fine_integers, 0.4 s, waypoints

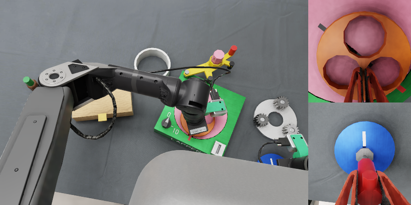R 238 -281 85, 0 -1 -100, 17 -99 1, 22. L 359 -18 67, 6 -16 -99, -94 -34 0, 3. Camera 160 73 787, 31 4 -95, 13 -99 0
23775,-28084,8475,31237,2664,8,2188,35877,-1822,6674,24855,-17467,2171,342

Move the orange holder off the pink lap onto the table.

23887,-27993,8405,31216,2954,25,1030,35957,-1868,7239,24874,-17462,2178,0
